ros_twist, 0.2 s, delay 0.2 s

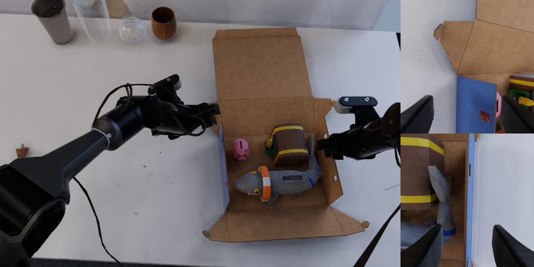R 334 -304 117, 18 13 -97, 12 -99 -11, 43. L 384 12 116, 33 -48 -81, 11 -84 53, 60. Camera -3 3 857, 44 1 -90, 5 -100 2

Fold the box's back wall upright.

right_twist: {linear: {x: 0.000, y: 0.000, z: 0.000}, angular: {x: 0.01, y: 0.03, z: -0.01}}
right_gripper: {position: 0.044}
left_twist: {linear: {x: 0.147, y: -0.007, z: -0.017}, angular: {x: -0.47, y: 0.05, z: -0.01}}
left_gripper: {position: 0.060}
